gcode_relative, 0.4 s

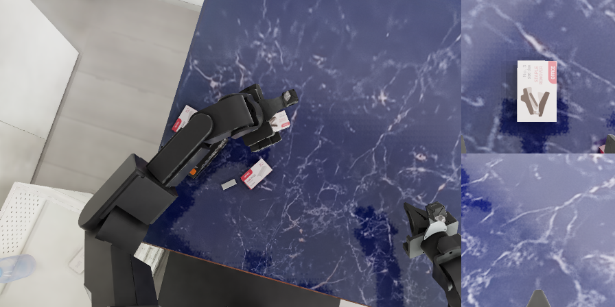R 328 -229 128, 62 44 -65, 58 -82 -1, 0. L 448 101 103, 24 -37 -90, -82 -57 2, 82. Camera 227 126 1111, 13 3 -99, 24 -97 0

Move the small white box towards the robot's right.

T1 G91 G1 X0.0 Y0.0 Z0.3
T2 G91 G1 X2.1 Y-3.9 Z-9.8 A-0.2 B-0.4 C0.0 S81.1
